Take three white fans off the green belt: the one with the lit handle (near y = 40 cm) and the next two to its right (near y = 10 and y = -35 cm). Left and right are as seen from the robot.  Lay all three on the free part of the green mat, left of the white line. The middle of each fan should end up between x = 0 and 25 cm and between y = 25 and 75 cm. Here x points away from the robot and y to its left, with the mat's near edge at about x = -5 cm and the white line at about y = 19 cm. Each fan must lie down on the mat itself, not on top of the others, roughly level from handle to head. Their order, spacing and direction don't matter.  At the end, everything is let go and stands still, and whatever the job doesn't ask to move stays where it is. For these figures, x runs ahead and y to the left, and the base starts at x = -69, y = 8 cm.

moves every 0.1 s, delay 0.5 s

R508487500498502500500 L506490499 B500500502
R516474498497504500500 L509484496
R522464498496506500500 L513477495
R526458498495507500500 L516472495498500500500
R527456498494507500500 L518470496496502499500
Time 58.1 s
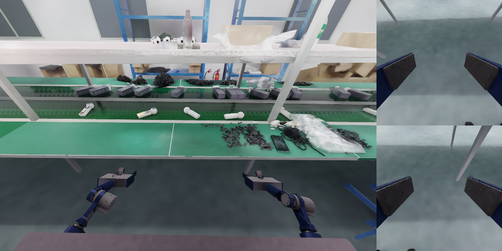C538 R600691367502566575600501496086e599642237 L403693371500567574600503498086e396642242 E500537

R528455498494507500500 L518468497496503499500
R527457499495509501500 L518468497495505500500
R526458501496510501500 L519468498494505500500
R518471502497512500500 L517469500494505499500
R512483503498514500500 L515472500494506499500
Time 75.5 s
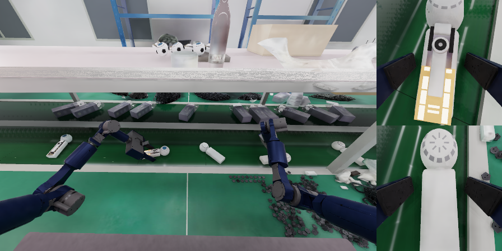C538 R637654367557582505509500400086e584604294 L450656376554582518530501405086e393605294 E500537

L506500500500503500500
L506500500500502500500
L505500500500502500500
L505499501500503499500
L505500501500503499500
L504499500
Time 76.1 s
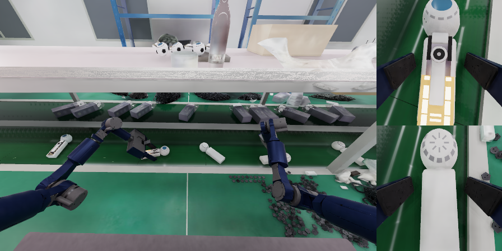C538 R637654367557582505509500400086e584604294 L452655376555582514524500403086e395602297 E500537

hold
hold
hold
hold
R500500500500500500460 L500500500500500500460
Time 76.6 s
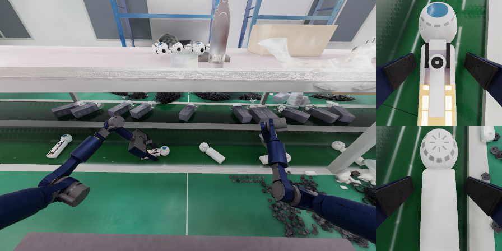C538 R637654367557582505509500400086e584604294 L455655376557582511520500402086e397601299 E500537

R500500500500500500460 L500500500500500500460
R500500500500500500460 L500500500500500500460
R500500500500500500460 L500500500500500500460
R499500501500500500460 L500500500500500500460
R500500500500500500460 L500500500500500500460
R500500500500500500460 L500500500500500500460
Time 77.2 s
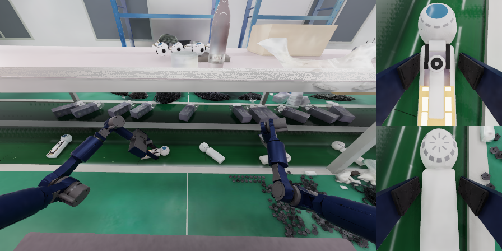C538 R637654367557582505509500400057e584604294 L455655376557582511520500402057e397601299 E500537

R500489500 L500488501
R500476500 L500477500
R500466501 L500466501
R500460501 L499460501
R500476500 L499476501
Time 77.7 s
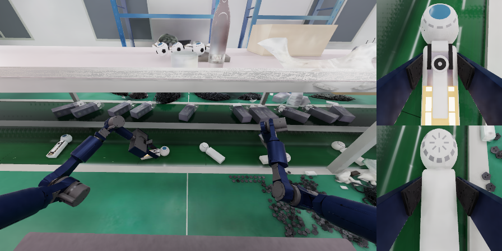C538 R637653367557582505509500400050e584603294 L455655377557582511520500402049e397600299 E500537

R500494500 L500494501
hold
hold
hold
hold
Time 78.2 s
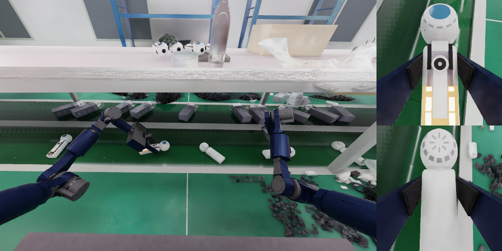C538 R637639368557582506509501400050e584600297 L456641376557582511519500402049e397597301 E500537

L498500497499501499490e499501499
L494499487499502497490e497509494
L487498475499504496490e494519486
L477500464498505495490e493526479
L466501455499504494490e491531472
L456503448500504496490e490534466
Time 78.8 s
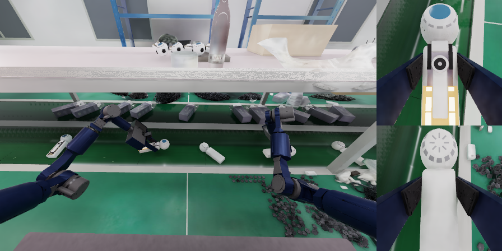C538 R637639367557582505509500400050e584599297 L456639376557581511518500402049e396597301 E500537

L448506442500504498490e490531463
L443508437501503501490e490530460
L443512434501502504490e491527459
L448512436501501506490e492522461
L456510443500501507490e494516467
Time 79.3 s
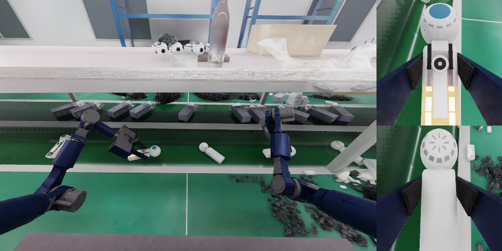C538 R637639367557582505509500400050e584599297 L444638359564576505511497401049e393608291 E500537

L468508455500501506490e496511475
L481505473500500503490e497506484
L493502490e499502494
L499500498
hold
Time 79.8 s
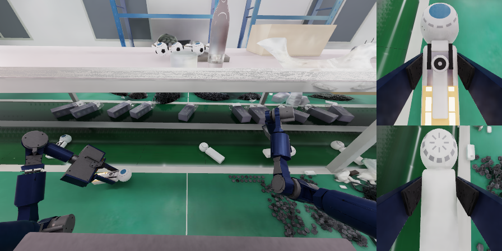C538 R637639367557582505509500400050e584599297 L414643326561579504507500400049e388622271 E500537

hold
hold
L500509501e500502496
L500526501e502507486
L500529499e502507484
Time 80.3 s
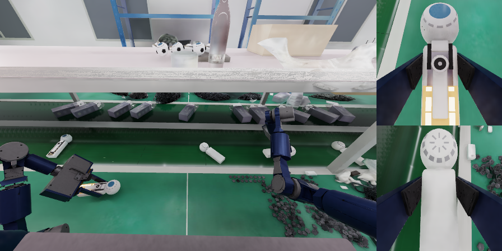C538 R637639367557582505509500400050e584599297 L407645316557582504507500400049e387625264 E500537

L500514498e500503492
L500503499
hold
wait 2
R496500503500498501490e500500500
R485501510500492501490e498502498
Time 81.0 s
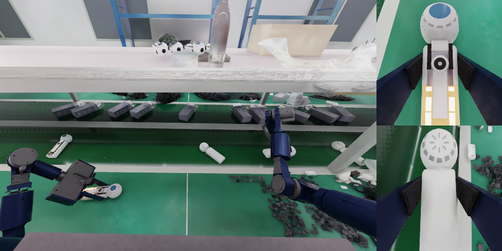C538 R637639367557582505509500400050e584599297 L406653316557582504507500400049e387627260 E500537

R470501518499484501490e496504496
R453502524499477501490e494506494
R435503528499470502490e493508492
R418503527498464502490e492508491
R403504522498459501490e490510489
R388505512498454501490e490511488
R375506498498450501490e491511487
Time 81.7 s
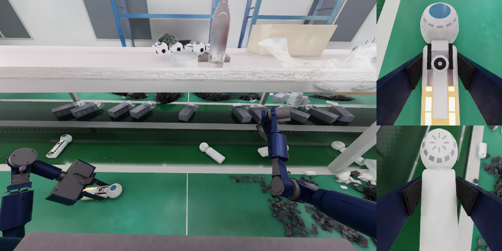C538 R627639373554583514527499404050e583600296 L406653316557582504507500400049e387627260 E500537

R367508480498448501490e490511486
R363508461498446501490e490511486
R366507441499445500490e491510486
R374505423500446501490e492510486
R388504409500448501490e492508487
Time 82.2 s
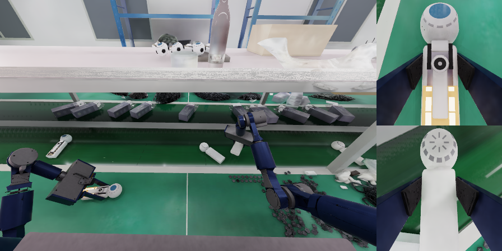C538 R576641385528585544587497450050e578605291 L406653316557582504507500400049e387627260 E500537

R403503398500450502490e493508487
R421501395500454503490e494507488
R439499398500459503490e494506490
R455498407500465503490e495505491
R469496422500472504490e497503493
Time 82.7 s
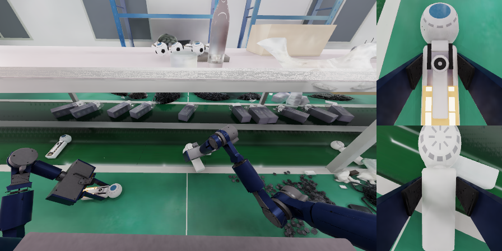C538 R505644358477586546587497549049e573611283 L406653316557582504507500400049e387627260 E500537

R482497443500480503490e499503495
R491499467500488501490e498501497
R497500488500496500490e499500499
R499500498
hold
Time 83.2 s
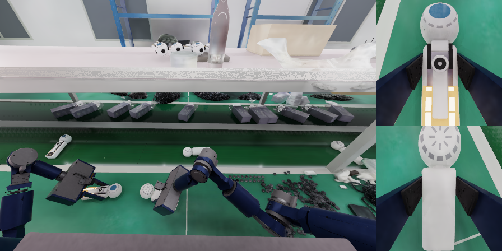C538 R469644305448584515526499596049e570614278 L406653316557582504507500400049e387627260 E500537

hold
hold
R500508500e503503497
R500525500e509509492
R500529499e509510491
